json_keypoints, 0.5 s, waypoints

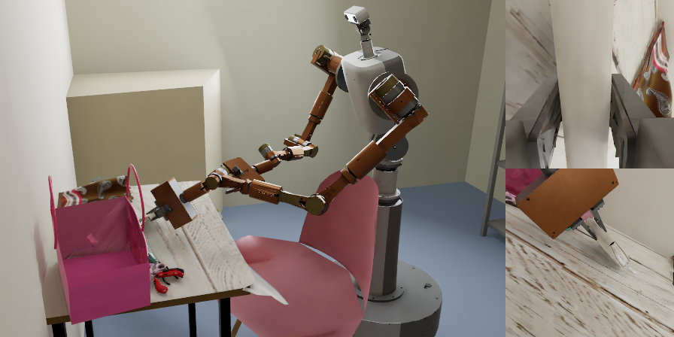R 691 120 113, 81 58 -5, 55 -74 37, 84. L 938 244 56, 74 -39 -55, 49 -25 83, 17. Base. Camera 788 1921 829, -11 -93 -34, -99 12 0
{"right": {"points": [593.3, 50.3, 118.7, 662.1, 158.6, 93.3, 719.7, 81.2, 131.8]}, "left": {"points": [849.6, 290.9, 121.8, 947.2, 239.5, 71.1, 928.9, 248.9, 39.9]}, "base": [0.0, 0.0, 0.000]}

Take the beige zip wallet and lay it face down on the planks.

{"right": {"points": [593.4, 50.1, 118.5, 662.0, 158.5, 92.9, 719.8, 81.1, 131.5]}, "left": {"points": [853.2, 291.3, 117.0, 947.5, 241.7, 60.5, 935.9, 247.6, 40.9]}}
